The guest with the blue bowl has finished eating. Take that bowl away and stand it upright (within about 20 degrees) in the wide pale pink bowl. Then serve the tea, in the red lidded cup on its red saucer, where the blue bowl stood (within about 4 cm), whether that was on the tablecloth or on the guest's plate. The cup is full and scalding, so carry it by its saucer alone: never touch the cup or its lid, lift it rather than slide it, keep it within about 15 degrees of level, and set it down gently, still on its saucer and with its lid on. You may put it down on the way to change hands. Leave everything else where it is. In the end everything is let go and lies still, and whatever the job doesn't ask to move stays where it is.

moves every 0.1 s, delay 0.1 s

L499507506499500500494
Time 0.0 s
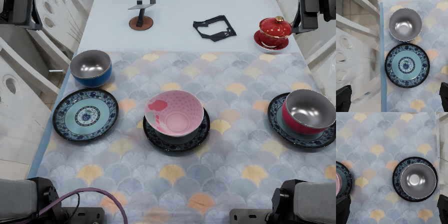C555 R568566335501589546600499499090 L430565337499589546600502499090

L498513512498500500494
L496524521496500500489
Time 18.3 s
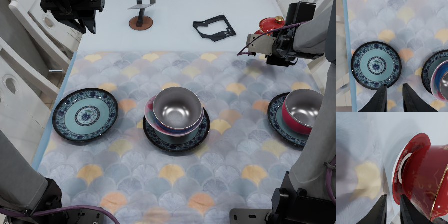C555 R585630399516565574513424564013 L458578351498597524600501502015

R500506507
R500506506
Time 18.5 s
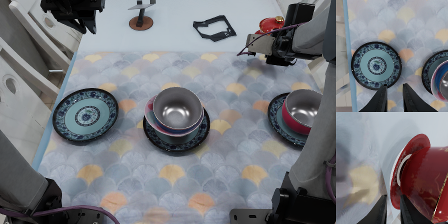C555 R585631401516564575513424563013 L458578351498597524600501502015

R499507506
R499509505
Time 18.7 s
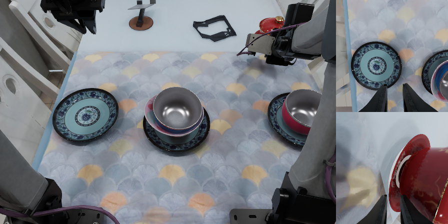C555 R586632402516564575513423563013 L458578351498597524600501502015

R499510504
R499509503
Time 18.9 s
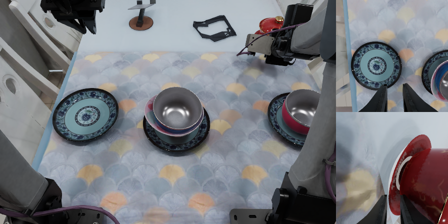C555 R586633403516564575513423563013 L458578351498597524600501502015

R498506501
R498503500
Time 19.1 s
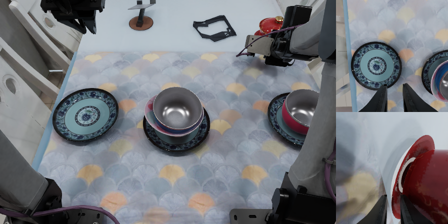C555 R586634403516564575513423563013 L458578351498597524600501502015

R498502500
R498502500
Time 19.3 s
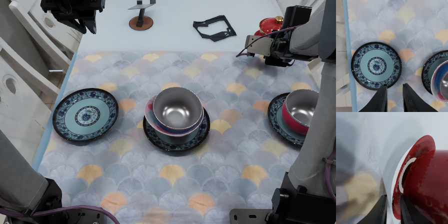C555 R586634403516564575513423563013 L458578351498597524600501502015

R498503500
R499503499
R500503499
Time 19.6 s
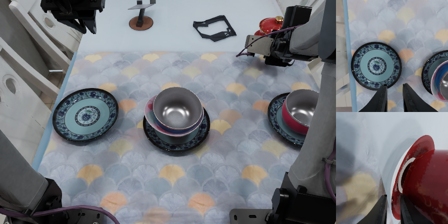C555 R586634403516564575513423563013 L458578351498597524600501502015

R500502499
hold
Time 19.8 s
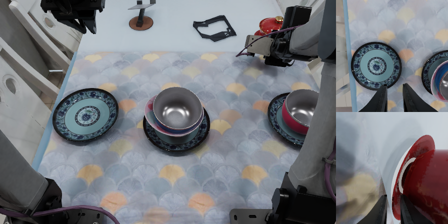C555 R586634403516564575514423562013 L458578351498597524600501502015

hold
R501502499
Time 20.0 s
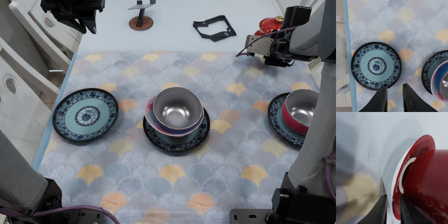C555 R586634403516564575515423562013 L458578351498597524600501502015

hold
hold
hold
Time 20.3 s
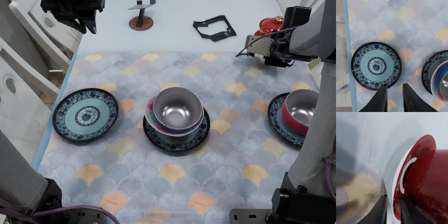C555 R586634403516564575515423563013 L458578351498597524600501502015

hold
hold
R500500500499500500487
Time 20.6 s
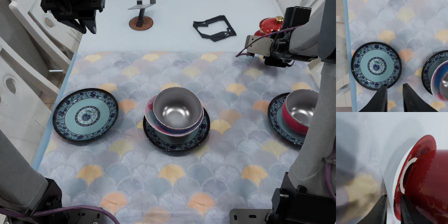C555 R586635403516564575515423563013 L458578351498597524600501502015

R500500500499500500487
hold
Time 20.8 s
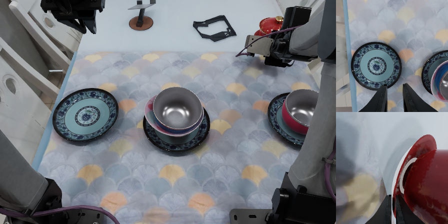C555 R586634403516564575515423562004 L458578351498597524600501502015

hold
hold
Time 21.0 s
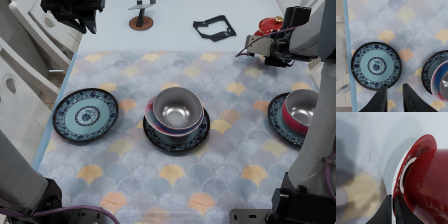C555 R586634403516564575515423562004 L458578351498597524600501502015

R500494499
R500488499
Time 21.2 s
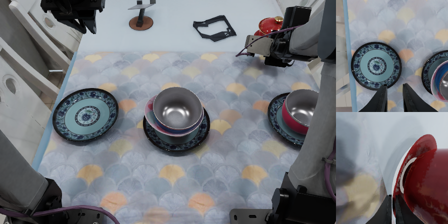C555 R586634403516564575515424563004 L458578351498597524600501502015

R500476499
R500463499
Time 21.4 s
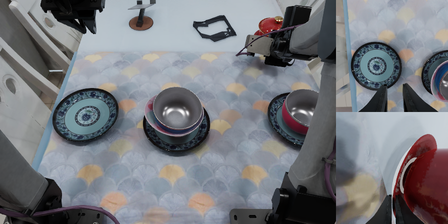C555 R586634403516565574515424563004 L458578351498597524600501502015

R499458499
R500454501503499499497
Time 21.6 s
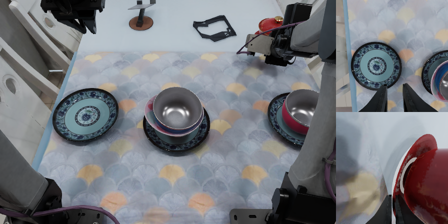C555 R586634402515568572516427566004 L458578351498597524600501502015

R501455505506499499497
R502457508508499498497
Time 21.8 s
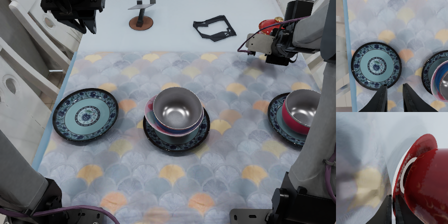C555 R585633401515571569516430569004 L458578351498597524600501502015

R502458511510500498497
R502458512511500497497
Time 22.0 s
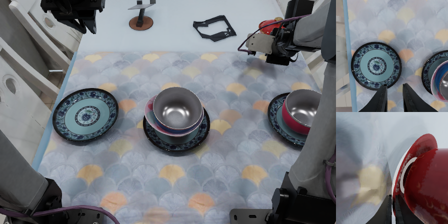C555 R585633400514572568516430570003 L458578351498597524600501502015

R502458512511500497497
R502458512511500497497
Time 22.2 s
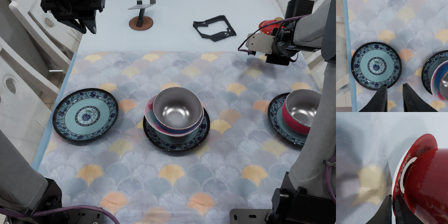C555 R585633400514572568516430570003 L458578351498597524600501502015

R503461512510500498497
R502469511509500498497
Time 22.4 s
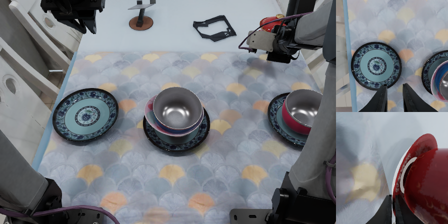C555 R586629401515570570516429568003 L458578351498597524600501502015

R502481509506500499497
R500493505503499499497
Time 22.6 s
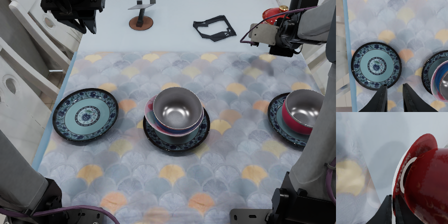C555 R586623402516567573515425565003 L458578351498597524600501502015

R501500502
hold
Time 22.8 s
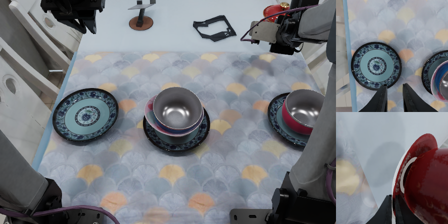C555 R586622403516566574515424564003 L458578351498597524600501502015

hold
R499501501
R499502501
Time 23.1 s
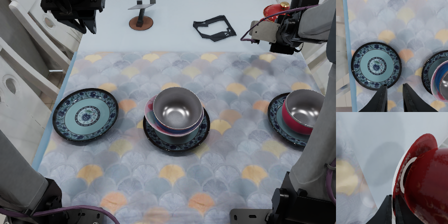C555 R586622403516565574515424563003 L458578351498597524600501502015

R499502500
R500503500
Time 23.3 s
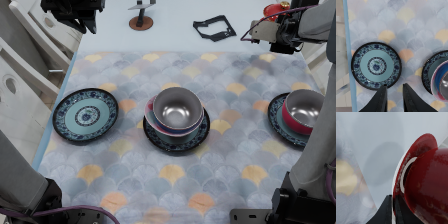C555 R586622403516565574515424563003 L458578351498597524600501502015

R499503500
R499503500
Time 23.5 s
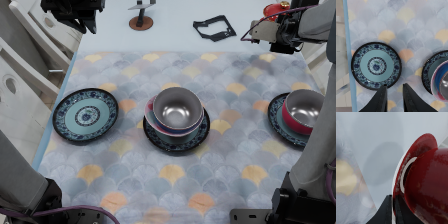C555 R586622403516565575514424563003 L458578351498597524600501502015

R499503500
R500502500
R492503498500498501497
R485503497500497501497
R472503493499493501497
R460505489499490501497
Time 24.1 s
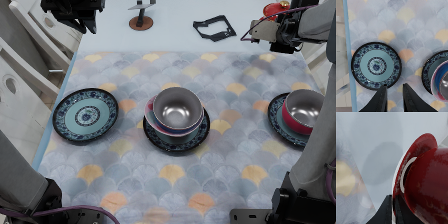C555 R585622404516564575514423563003 L458578351498597524600501502015

R450504485498488501497
R448498486500487501497
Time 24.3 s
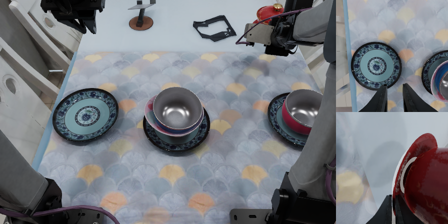C555 R580624402512566574511425565003 L458578351498597524600501502015

R450493488501487500497
R453491488502487500497
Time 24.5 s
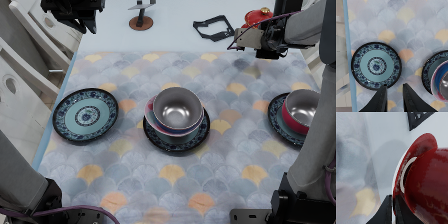C555 R571625400506567574507425566003 L458578351498597524600501502015

R454493487501488500497
R453496486501488501497
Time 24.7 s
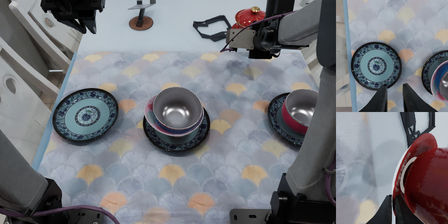C555 R564624399502566575503425566003 L458578351498597524600501502015

R453498485500488501497
R453499485500488501497
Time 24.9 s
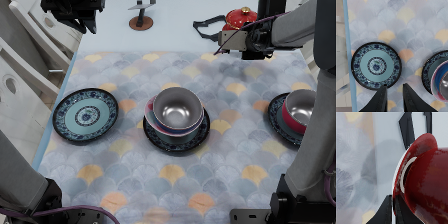C555 R557623398497566575499425566003 L458578351498597524600501502015

R453498484500487501497
R454497484500487501497
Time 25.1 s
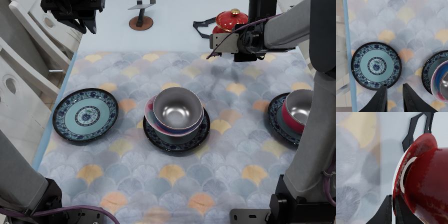C555 R550624397492566575495425566003 L458578351498597524600501502015

R454497484500487501497
R454497484500488501497
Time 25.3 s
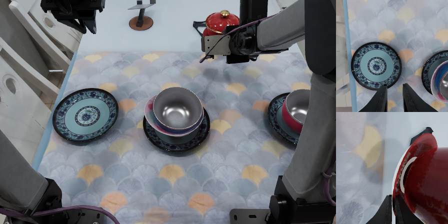C555 R541624395486566574490425565003 L458578351498597524600501502015

R454498484500488501497
R454499483499488501497
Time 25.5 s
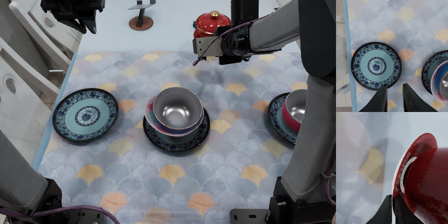C555 R536623394483566574487424564003 L458578351498597524600501502015

R454500482499488500497
R455500482499488500497
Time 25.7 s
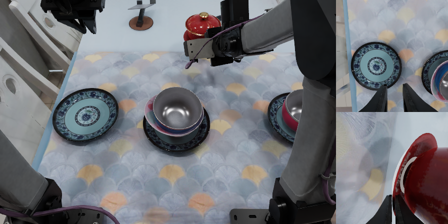C555 R528623392478565572483424563003 L458578351498597524600501502015

R455500482499488500497
R456500483499488501497
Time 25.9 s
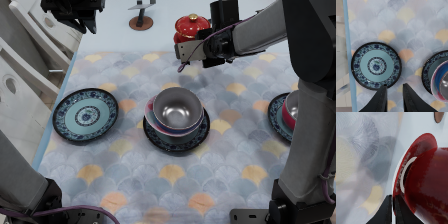C555 R521623391474565571479424562003 L458578351498597524600501502015

R456500484499488501497
R455500485499488501498
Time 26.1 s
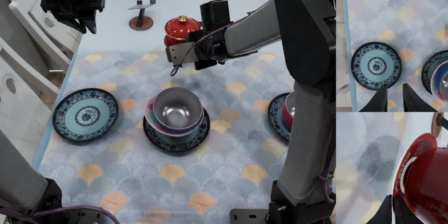C555 R514623388469565569475424560003 L458578351498597524600501502015

R454500486499487501497
R454502487498487500497
